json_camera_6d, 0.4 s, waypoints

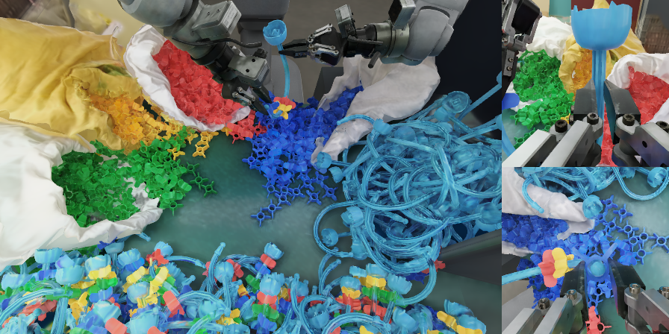R 34 -127 579, 56 39 73, -39 90 -18, 22. L 70 -255 592, -100 8 6, -5 -92 39, 10. Camera 757, 0 -45 -89
{"right": {"position": [0.034, -0.127, 0.579], "rotation": [0.730, 0.183, -0.658, -0.390, 0.903, -0.181], "gripper": 0.022}, "left": {"position": [0.070, -0.255, 0.592], "rotation": [-0.082, -0.389, -0.918, -0.052, -0.918, 0.394], "gripper": 0.010}}

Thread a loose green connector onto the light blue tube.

{"right": {"position": [-0.004, -0.130, 0.603], "rotation": [0.735, 0.196, -0.650, -0.403, 0.897, -0.185], "gripper": 0.034}, "left": {"position": [0.070, -0.255, 0.592], "rotation": [-0.083, -0.390, -0.917, -0.051, -0.918, 0.394], "gripper": 0.000}}
